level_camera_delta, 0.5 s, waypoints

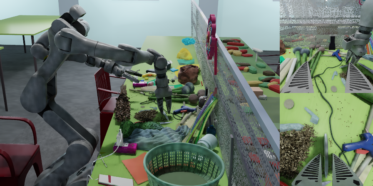R 157 801 1845, 13 99 6, 98 -14 16, 33. L -4 637 2026, 93 36 -12, -13 1 -99, 119. Camera 827, 0 34 94, 100 0 0

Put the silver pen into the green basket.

R499512499499499500501 L500500500500500500499
